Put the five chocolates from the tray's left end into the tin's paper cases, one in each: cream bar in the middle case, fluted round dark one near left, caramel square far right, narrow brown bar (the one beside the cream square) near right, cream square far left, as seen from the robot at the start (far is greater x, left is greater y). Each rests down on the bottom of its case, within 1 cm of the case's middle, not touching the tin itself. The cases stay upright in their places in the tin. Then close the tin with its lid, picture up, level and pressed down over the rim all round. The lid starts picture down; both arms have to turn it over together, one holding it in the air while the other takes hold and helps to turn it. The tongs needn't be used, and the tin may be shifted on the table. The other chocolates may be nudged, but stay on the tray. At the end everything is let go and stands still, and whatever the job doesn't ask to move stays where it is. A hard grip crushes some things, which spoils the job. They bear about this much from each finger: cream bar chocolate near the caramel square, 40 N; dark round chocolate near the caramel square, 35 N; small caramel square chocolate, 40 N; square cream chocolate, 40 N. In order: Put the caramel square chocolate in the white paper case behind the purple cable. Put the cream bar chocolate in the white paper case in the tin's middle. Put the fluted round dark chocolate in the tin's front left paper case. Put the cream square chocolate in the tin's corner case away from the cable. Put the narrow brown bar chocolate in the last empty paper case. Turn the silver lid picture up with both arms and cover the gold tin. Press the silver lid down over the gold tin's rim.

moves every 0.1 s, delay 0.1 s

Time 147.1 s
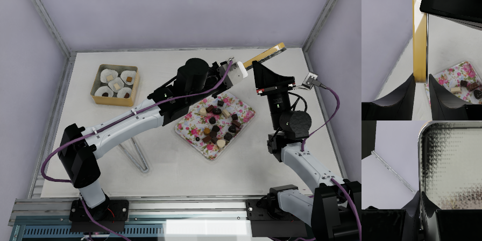C561 R553643378480444580539571559002 L537656379578516560547548426018

R497486491507497503499 L498487487503504503490
R497487493505497502499 L498489488502504503490
R497489494505497502499 L498490489501504503490
R497489494505497502499 L499491489501504503490
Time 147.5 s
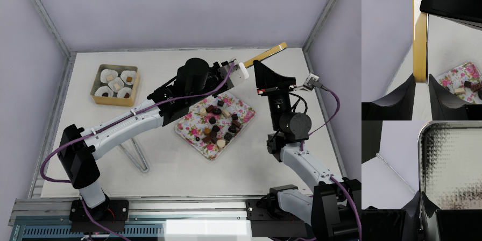C561 R553642378480442579538570561002 L537656379578516560546550427018

R497489494505497502499 L498490489501504503490
R496489494505497502499 L498491489500504503490
R496490494504497501499 L498491489500504503490
R496490494504496501499 L498492489500504502490
R496490495504496501499 L498492489500504502490
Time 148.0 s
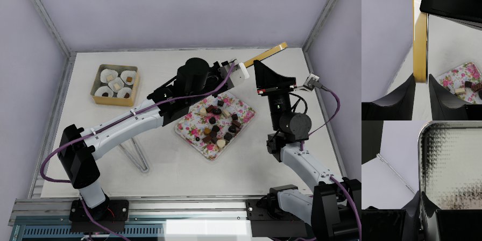C561 R553641378480442579538570561002 L537655379578516560546550427018

R497490495504497501499 L498492489500504502490
R497490495504497501499 L498492489500504502490
R497490495504497501499 L498492489500504502490
R497490495504497501499 L498492489500504502490
R497490495504497501499 L498492489500504502490
R497491495504497501499 L499493490500503502490
R498493497503498501499 L500495492500503502490
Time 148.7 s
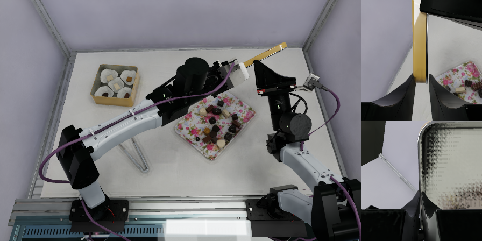C561 R553640376479440577536569563002 L536654378579516560545551427018

R499495499 L501498494499503501490
R499497501 L502501496
R499498502 L502502496
R499498502 L502502496
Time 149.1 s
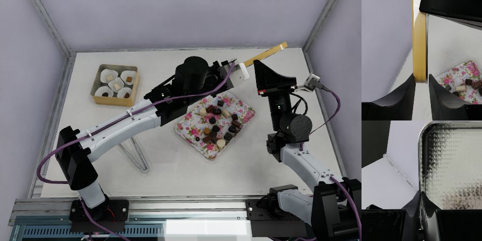C561 R553639376479439576535568564004 L536653377579517559544552427018

R500498502 L503502496
R500498502 L503502496
R500498502500500499529 L503502496
R500498502500500499529 L503502496
R500499502500500499524 L502501497
R501502505 L503496499
R501502506 L502496499
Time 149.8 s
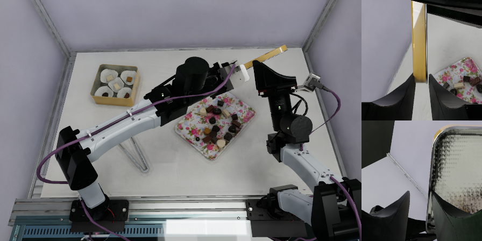C561 R552638375478437575534567566030 L536654376579519558542551425018

R502502506498502499500 L503496499
R502502506 L503496499
R504510497498502499500 L503496499
R507518488 L503496499
R509526479497502498500 L503496499
R510530475496502497500 L501493502501499497490
R513533484490504489500 L498491507502497496490
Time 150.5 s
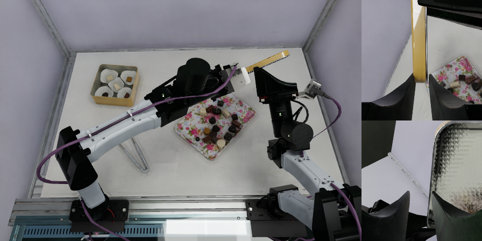C561 R554642368478436574534566567030 L538656373582521554538551422018

R515536495483506480500 L496491510503496496490
R515541507475508473500 L483489504503495497490
R512551518467508468500 L471488496503495497490
R509556525463508467500 L453495499507490503490
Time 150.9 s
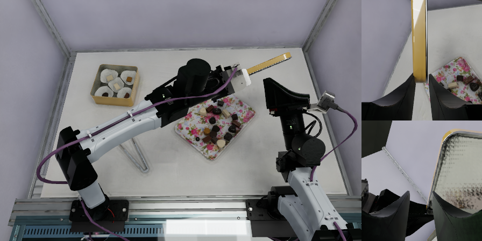C561 R560642361474443578549562561030 L536657372582522553537550422018

R510560527461508466500 L440499506512486508490
R512565523460508466500 L434509521517481515490
R515564518462508466500 L431522536519477521490
R517561513463509466500 L430533545521474525490
